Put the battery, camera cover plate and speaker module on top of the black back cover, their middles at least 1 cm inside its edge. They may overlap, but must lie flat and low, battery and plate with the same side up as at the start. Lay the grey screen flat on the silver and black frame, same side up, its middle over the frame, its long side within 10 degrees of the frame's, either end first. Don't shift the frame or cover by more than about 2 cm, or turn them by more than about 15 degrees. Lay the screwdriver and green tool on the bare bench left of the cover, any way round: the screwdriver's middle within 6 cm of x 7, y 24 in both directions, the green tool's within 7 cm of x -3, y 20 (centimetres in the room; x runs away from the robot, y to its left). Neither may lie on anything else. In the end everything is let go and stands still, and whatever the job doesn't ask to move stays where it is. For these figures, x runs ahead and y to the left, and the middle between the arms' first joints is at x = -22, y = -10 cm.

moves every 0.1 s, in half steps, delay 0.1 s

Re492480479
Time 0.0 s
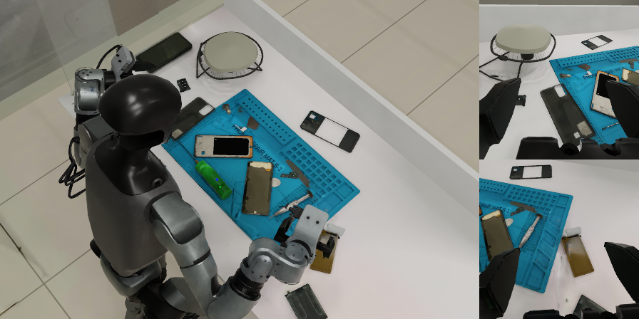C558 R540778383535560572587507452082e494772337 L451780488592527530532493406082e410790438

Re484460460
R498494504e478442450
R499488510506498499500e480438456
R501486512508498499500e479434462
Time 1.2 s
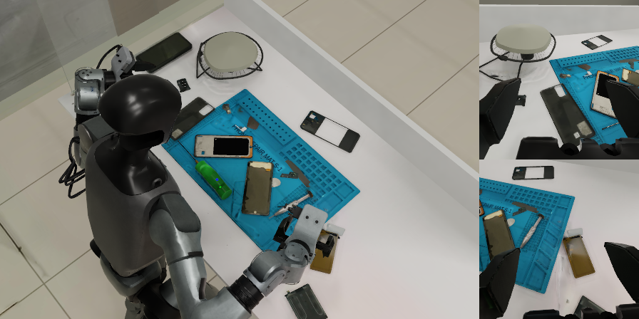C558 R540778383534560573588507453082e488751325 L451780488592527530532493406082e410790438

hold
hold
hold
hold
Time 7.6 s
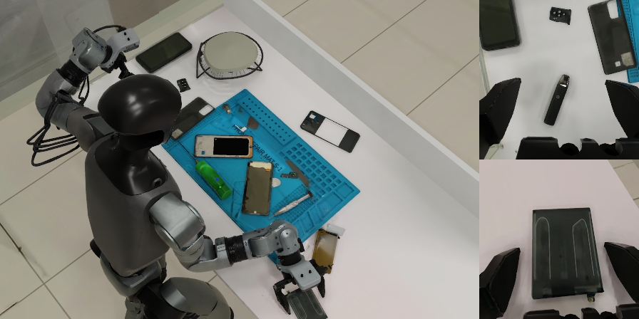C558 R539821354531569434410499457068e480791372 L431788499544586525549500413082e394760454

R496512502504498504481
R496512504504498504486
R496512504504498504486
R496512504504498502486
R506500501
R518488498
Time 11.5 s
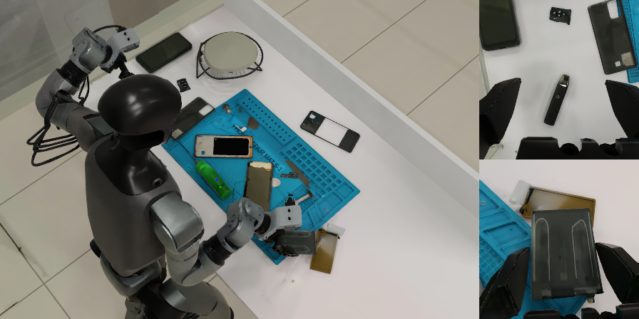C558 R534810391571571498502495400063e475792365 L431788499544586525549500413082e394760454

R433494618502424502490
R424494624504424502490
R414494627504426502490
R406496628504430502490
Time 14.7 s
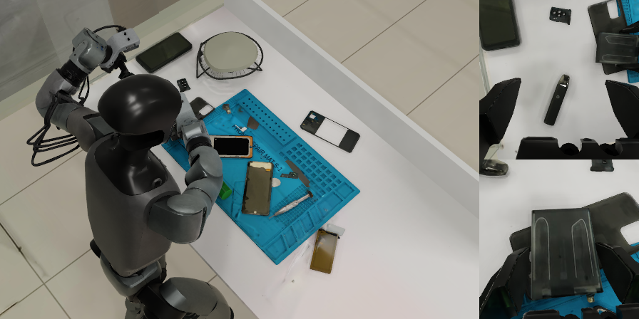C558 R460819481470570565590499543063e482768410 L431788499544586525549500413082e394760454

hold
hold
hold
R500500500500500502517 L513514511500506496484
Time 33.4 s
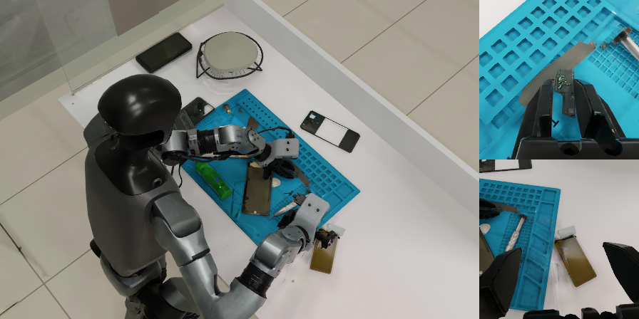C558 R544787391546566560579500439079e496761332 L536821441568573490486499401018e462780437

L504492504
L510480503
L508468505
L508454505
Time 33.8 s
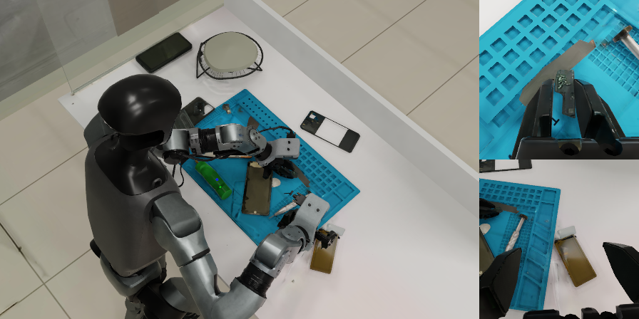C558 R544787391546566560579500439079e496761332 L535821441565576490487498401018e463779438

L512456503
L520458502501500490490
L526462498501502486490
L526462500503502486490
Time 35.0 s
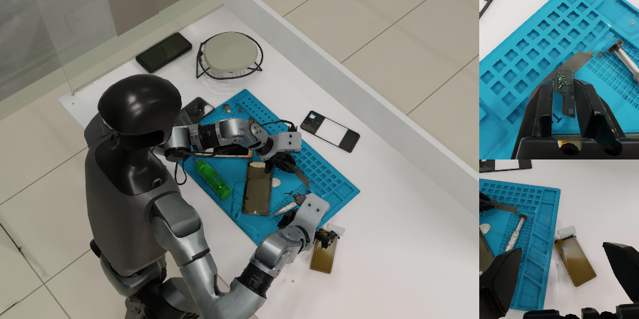C558 R544787391546566560579500439079e496761332 L537815442566574490487499401018e463778439

hold
L481502514500504500490
L461502529500506500490
L427502548500512502490
L409500554498518500490
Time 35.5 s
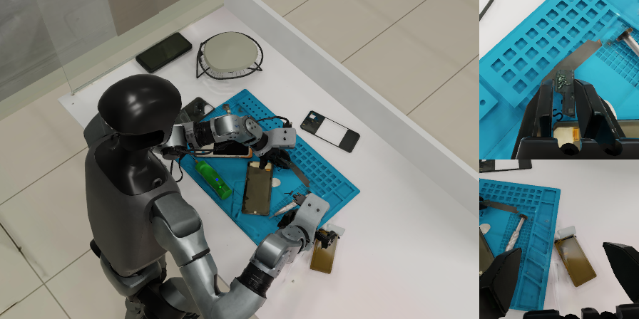C558 R544787391546566560579500439079e496761332 L530816447566575488484499401018e457781444

L390496562500518498490
L385492552496520498490
L379486549498516496490
L379482551499510494490
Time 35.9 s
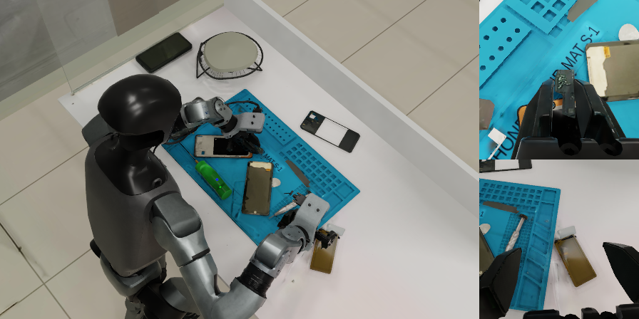C558 R544787391546566560579500439079e496761332 L511817459563576483476499403018e441784452

L379480551499506492490
L378476555499502492490
L378472557501502492490
L378470561501500492490
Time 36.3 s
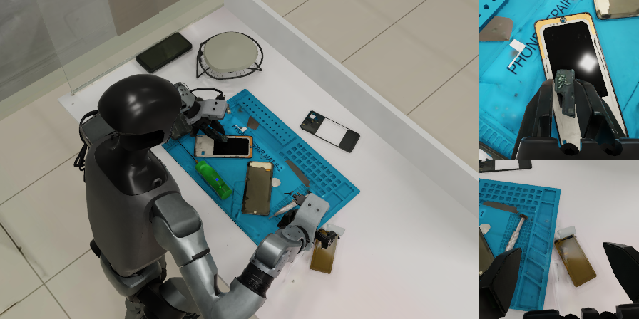C558 R544787391546566560579500439079e496761332 L487817468563575480473497404018e420783456

L392472558503500494490
L407476556
L428486546
L440498539
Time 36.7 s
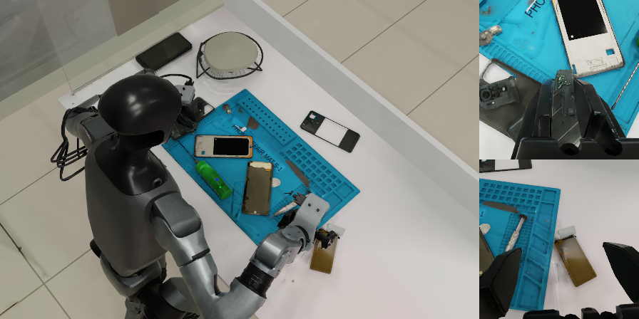C558 R544787391546566560579500439079e496761332 L469813476564574479471498404018e406778454

L463512527
L478522516
L485526509
L487526507
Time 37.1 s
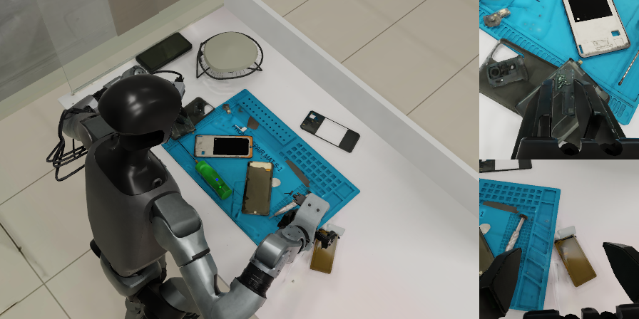C558 R544787391546566560579500439079e496761332 L465815479566572479471498404018e404778453

L487516509
L487510509
L487506507
L487504507
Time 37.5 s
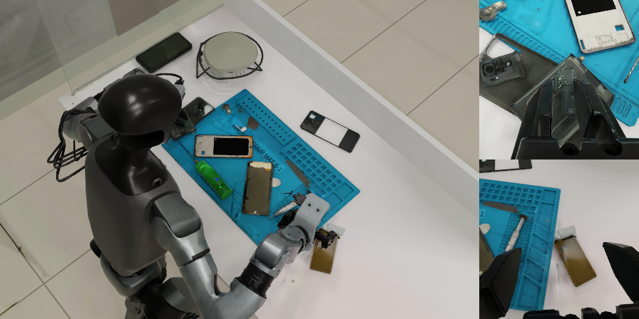C558 R544787391546566560579500439079e496761332 L464817479566572479471498404018e404778453

L487504507
L487504507
L489504507
L493502505
L496500504
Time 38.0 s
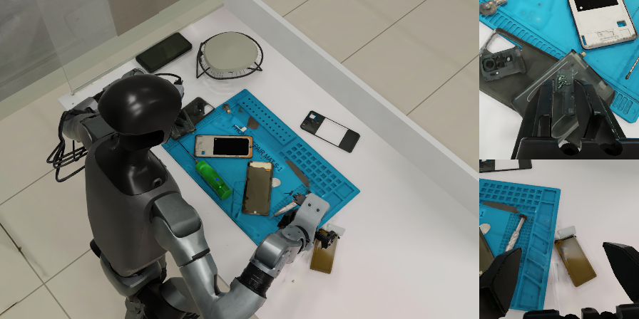C558 R544787391546566560579500439079e496761332 L463818480565573480472498404018e404778452

hold
hold
hold
hold
L500500500500500500540
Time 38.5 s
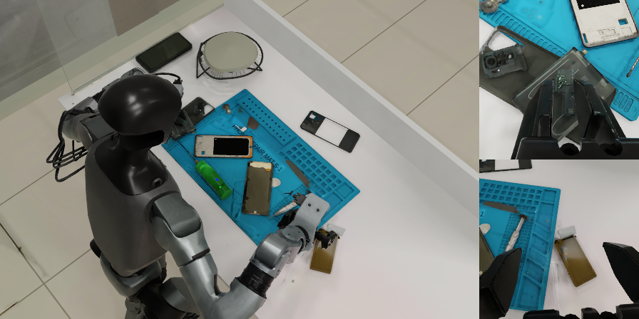C558 R544787391546566560579500439079e496761332 L463818480565573480473498404018e404778452

L500500500500500500540
L500500500500500500540
L500500500500500500534
L505488507500500500520
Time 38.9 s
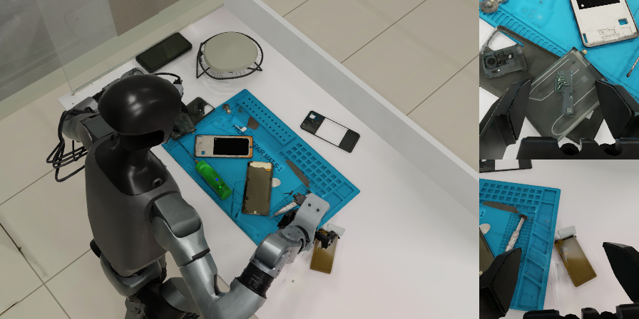C558 R544787391546566560579500439079e496761332 L463818480565573480473498404073e404778453

L511478515500500500508
L520468502497514506500
L525466486497528514500
L531472465496544524500
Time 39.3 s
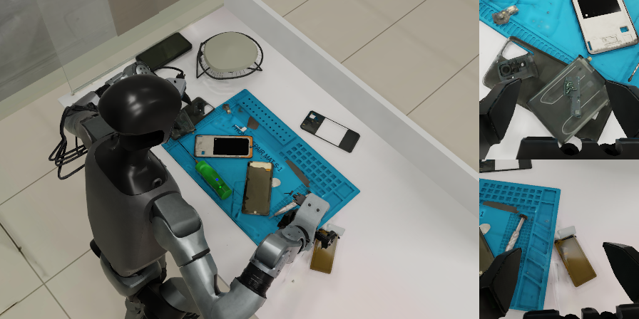C558 R544787391546566560579500439079e496761332 L466812482561576477466499406081e408775457

L537482451495554530500
L535490447499560534500
L531496447501562536500e572462543
L533496447503564532500e579464535
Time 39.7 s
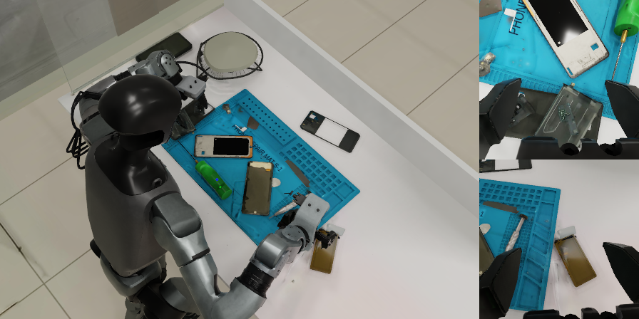C558 R544787391546566560579500439079e496761332 L474807474537584460436492424081e419769465

L535496443501564530500
L552490432490566517500
L562480431485564509500
L575478427468554493500
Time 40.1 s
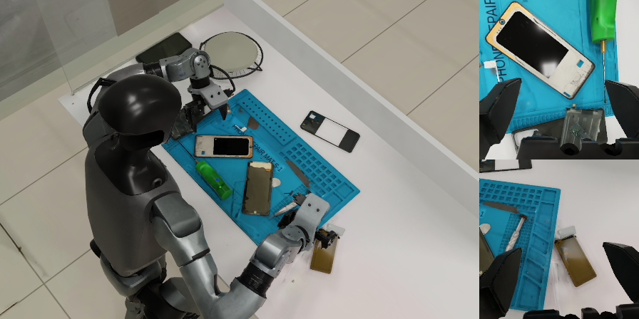C558 R544787391546566560579500439079e496761332 L485802464511586450412485455081e436762469

L581480427457544484500
L589498424478544482500
L597510423506548482500
L587526424530548485500
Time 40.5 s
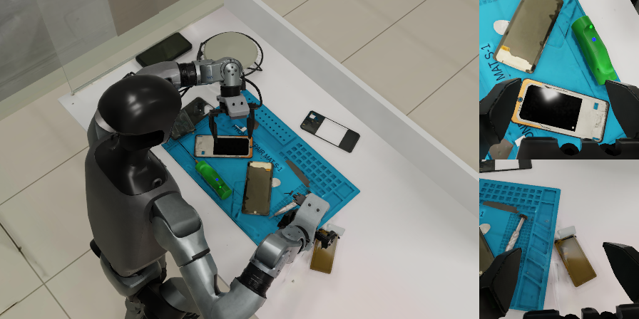C558 R544787391546566560579500439079e496761332 L501802448500577436402488486081e455758463

L578530441546544484500
L558528463545532486500
L545522472539526488500
L527510492525512492500
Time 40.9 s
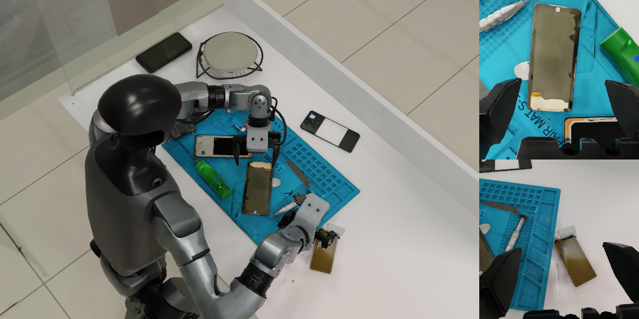C558 R544787391546566560579500439079e496761332 L511808437494589455400497508081e467758452

L516498499512506495500
L510492505506502497500
L508490501504504496500
L508490499504504498500
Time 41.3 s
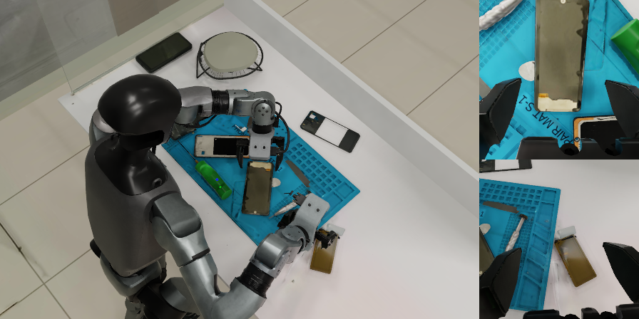C558 R544787391546566560579500439079e496761332 L512809437494591459400498509081e469758449

L508490501504504498500
L504494502
L500496502e497494506
hold
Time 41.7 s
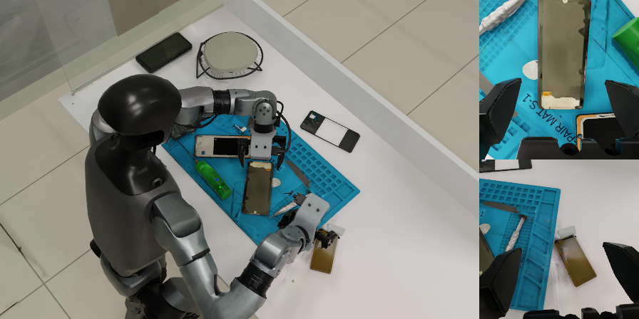C558 R544787391546566560579500439079e496761332 L513808438494592461401498511081e470757448

hold
hold
hold
hold
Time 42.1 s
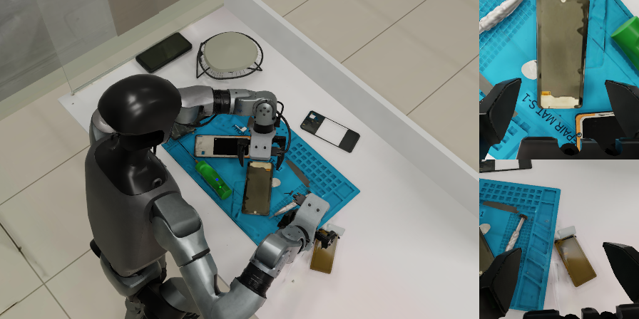C558 R544787391546566560579500439079e496761332 L513808437494592461401498511081e470757449

L499518486502500498500
L499538472
L493554463
L491560469504498500500
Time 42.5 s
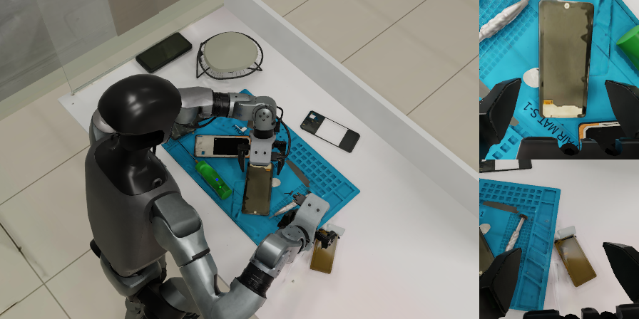C558 R544787391546566560579500439079e496761332 L513812433495592461401499511081e469759449

L492552479
L493544485
L495532493
L494528499
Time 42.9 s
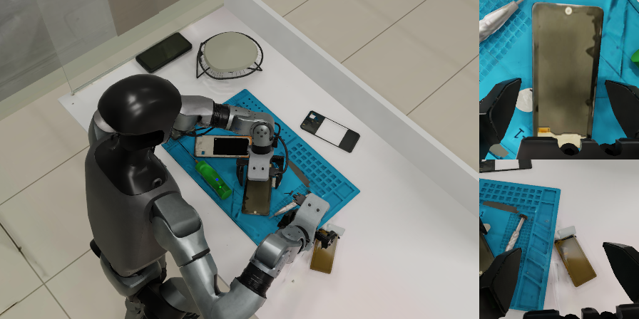C558 R544787391546566560579500439079e496761332 L512819430496592461401500510081e469762447

L496518502
L496512504
L496508504
L496506502
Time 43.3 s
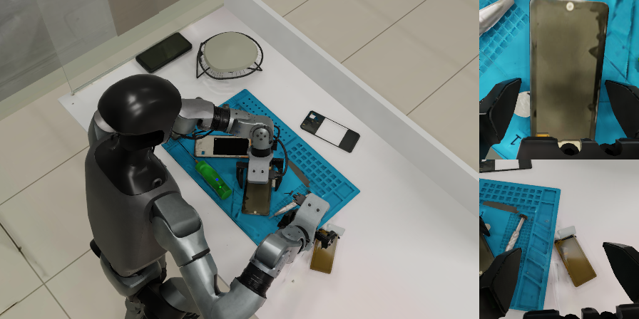C558 R544787391546566560579500439079e496761332 L512821430496592462401500510081e469763446

L494508501
L494506499
L496506500
L496506502
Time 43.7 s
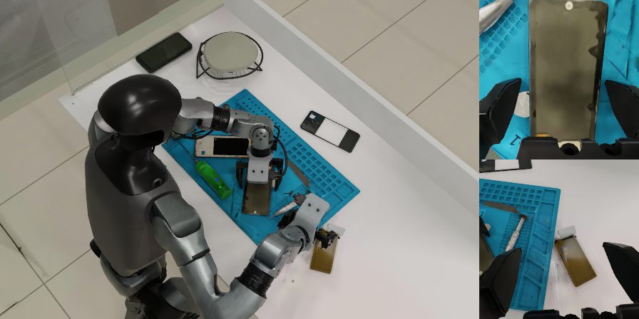C558 R544787391546566560579500439079e496761332 L512821430496592462401500510081e469763446

L496506502
L496504502
L496504502
L496506502
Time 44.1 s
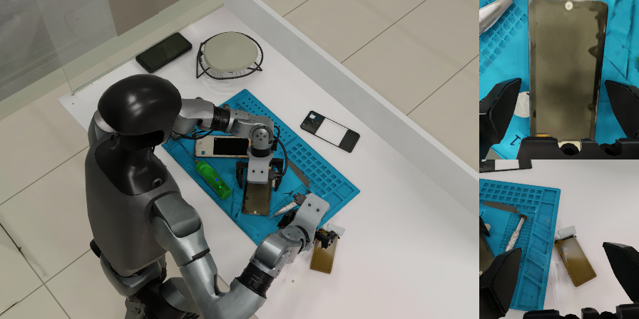C558 R544787391546566560579500439079e496761332 L512821430496592462401500511081e469763446

L498506502
L496504502
L496504502
L496504502
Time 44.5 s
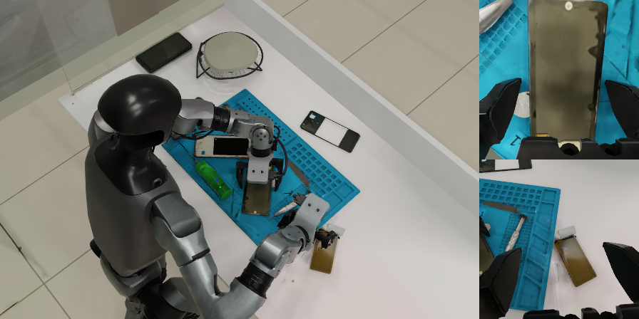C558 R544787391546566560579500439079e496761332 L512821430496592462401500511081e469763446

L498504502
L498504502
L496504502502500502473
L496504502502500502473
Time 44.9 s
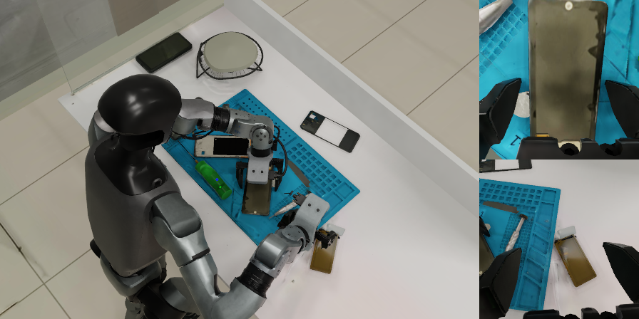C558 R544787391546566560579500439079e496761332 L512821430495592462401500511076e469763446

L500504500502498500484
L500504500502498500486
L500504500502500500486
L500504500500500500486
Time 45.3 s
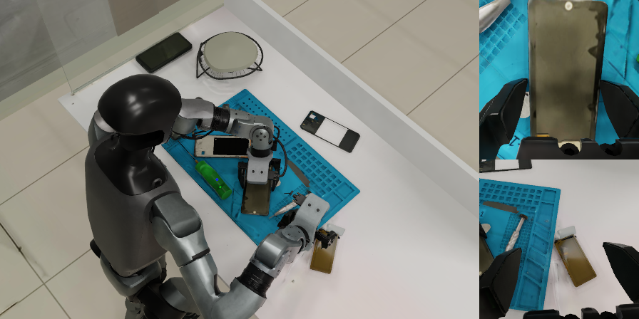C558 R544787391546566560579500439079e496761332 L512821430495593462401499511069e469763446

L506494501
L512486501
L518466502
L524446502
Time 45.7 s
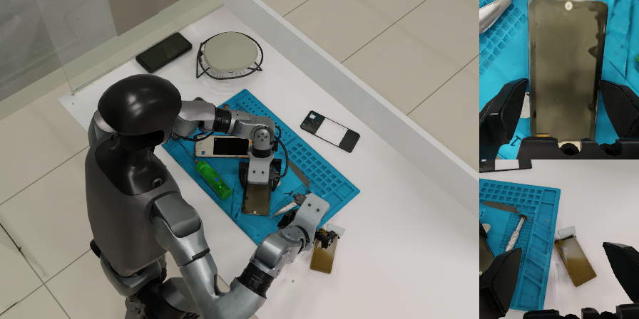C558 R544787391546566560579500439079e496761332 L512821430494593463401498511069e470763445

L522442498
L515450491
L507466493
L507478493
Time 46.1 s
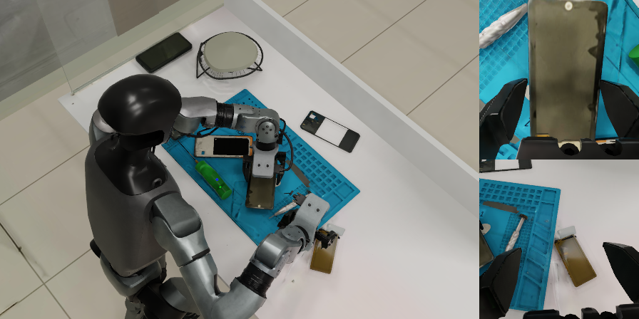C558 R544787391546566560579500439079e496761332 L514813431494593464401497510069e471760444

L509484493
L509486495
L509486495
L509486495
